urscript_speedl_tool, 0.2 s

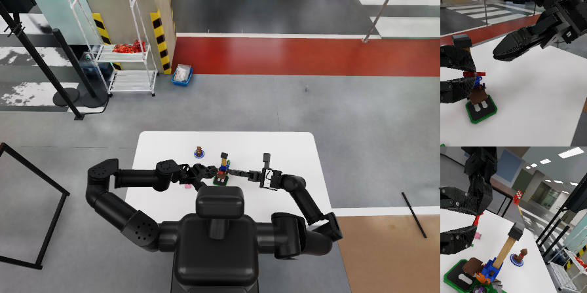R 59 1183 602, -90 28 33, 40 81 42, 20. L -12 1192 603, 67 65 37, -47 75 -46, 8. Camera 1384, 1 84 54, 100 -1 0

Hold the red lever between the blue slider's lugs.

speedl(in_tool([0.008, 0.002, -0.008, 0.01, -0.22, -0.67]), a=5) # right
rq_move(199) # right
speedl(in_tool([-0.003, 0.001, -0.001, -0.12, 0.21, -0.65]), a=5) # left
rq_move(255) # left
